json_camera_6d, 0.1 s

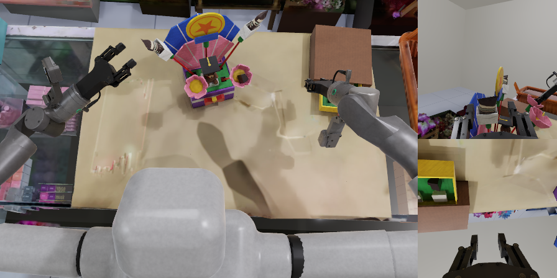R 290 -154 977, -10 -35 93, -99 4 -9, 31. L -197 -196 850, 78 -61 -11, 52 74 -42, 52. Camera 1040, -1 -31 -95
{"right": {"position": [0.290, -0.154, 0.977], "rotation": [0.008, 0.934, 0.356, -0.995, 0.044, -0.092], "gripper": 0.031}, "left": {"position": [-0.197, -0.196, 0.850], "rotation": [-0.341, -0.265, -0.902, 0.523, 0.744, -0.416], "gripper": 0.052}}

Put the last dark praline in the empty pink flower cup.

{"right": {"position": [0.362, -0.116, 1.013], "rotation": [-0.089, 0.970, 0.225, -0.995, -0.098, 0.029], "gripper": 0.031}, "left": {"position": [-0.197, -0.197, 0.851], "rotation": [-0.341, -0.263, -0.903, 0.524, 0.744, -0.415], "gripper": 0.053}}
